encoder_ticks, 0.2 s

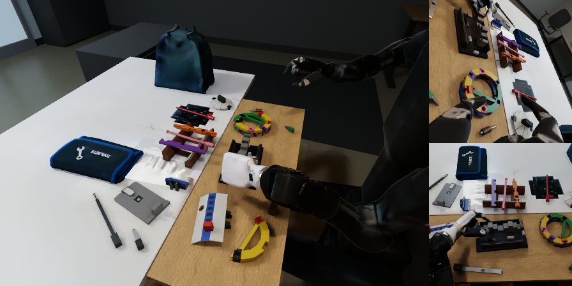R joints 1 -67 29 -32 2 4 -37, 360 -261 181, 58 68 -45, 71 -16 68, 45, tips 9 86 177, 9 150 190, -6 89 119, -24 94 123, -44 99 121. L joints -18 -7 14 -18 51 19 -59, 439 68 73, 10 -86 -50, 99 11 0, 20, tips -13 102 175, -12 147 178, 3 103 116, 23 104 115, 41 111 118. Camera 312 608 570, 28 -72 -63, -93 -36 0
2065,1283,2375,1689,2071,2098,1624,45,9,86,177,9,150,190,-6,89,119,-24,94,123,-44,99,121,1845,1973,2207,1839,2633,2268,1378,20,-13,102,175,-12,147,178,3,103,116,23,104,115,41,111,118

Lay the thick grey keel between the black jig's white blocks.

2065,1283,2375,1689,2070,2097,1624,50,9,87,177,9,150,190,-6,89,119,-24,94,123,-44,99,121,1847,1969,2205,1845,2631,2258,1389,0,-13,102,175,-12,147,178,3,103,116,23,104,115,41,111,118
